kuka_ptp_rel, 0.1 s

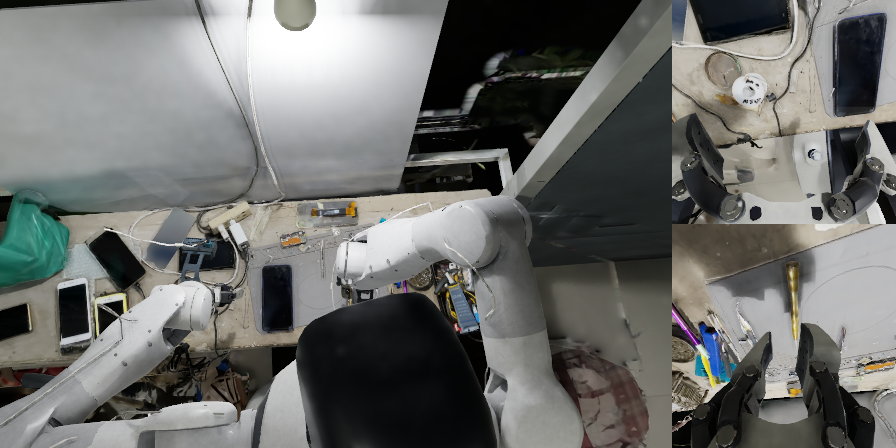R joints -164 96 121 -99 -67 -31 2, 311 -24 65, -1 4 -100, 14 99 4, 22. L joints 87 -14 -56 -130 18 36 -52, 315 298 152, 34 -5 -94, -14 -99 0, 125. Camera 33 38 1364, 32 -2 -95, -8 -100 -1

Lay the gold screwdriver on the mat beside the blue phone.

R: PTP_REL {A1 -0.21, A2 0.68, A3 -0.03, A4 0.56, A5 -0.41, A6 -0.30, A7 -0.15}
R: GRIP(21.2)
L: PTP_REL {A1 0.09, A2 -0.03, A3 -0.09, A4 0.00, A5 0.04, A6 -0.01, A7 -0.04}
L: GRIP(125.9)
